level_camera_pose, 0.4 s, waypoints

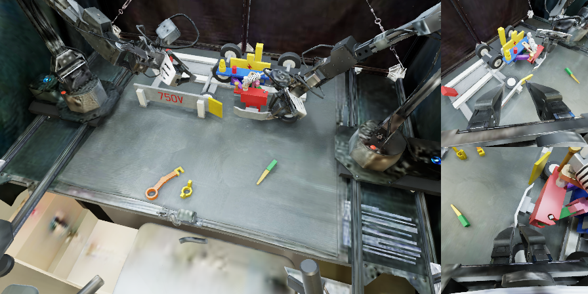R 147 649 598, -67 73 -10, -17 -3 98, 5. L -96 526 657, 71 57 42, 51 0 -86, 45. Camera 708, -1 81 59, 100 1 0
R537662400433573490483497598005 L476632414571557542551500414045

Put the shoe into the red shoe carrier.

R537662401433574491483497598000 L476632414572556541550500413045
